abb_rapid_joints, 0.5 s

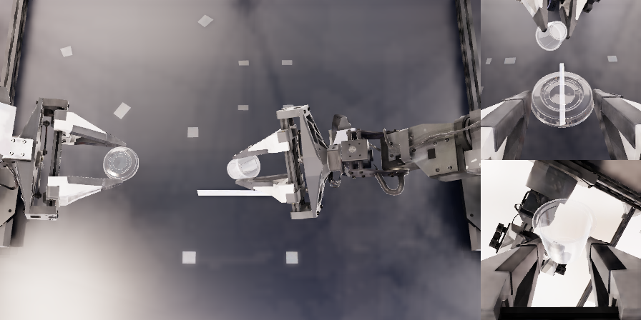R joints -3 5 49 -3 -34 154, 11 -5 138, 0 94 -34, -89 -16 -44, 31. L joints -2 -42 75 -9 -14 8, 3 166 192, 1 -94 -33, -100 -1 0, 45. Camera -171 -6 814, 28 1 -96, 1 -100 -1
T_ROB_R: MoveAbsJ [-2.8,4.5,49.4,-3.1,-33.8,153.6], vmax, fine, tool0;
T_ROB_R: g_MoveTo 31.0;
T_ROB_L: MoveAbsJ [-2.0,-41.6,74.6,-9.1,-13.8,8.1], vmax, fine, tool0;
T_ROB_L: g_MoveTo 45.4;

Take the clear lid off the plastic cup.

T_ROB_R: MoveAbsJ [-2.6,4.0,48.8,-3.0,-33.8,141.9], vmax, fine, tool0;
T_ROB_R: g_MoveTo 24.1;
T_ROB_L: MoveAbsJ [-2.0,-41.5,74.6,-9.1,-13.8,8.2], vmax, fine, tool0;
T_ROB_L: g_MoveTo 41.4;
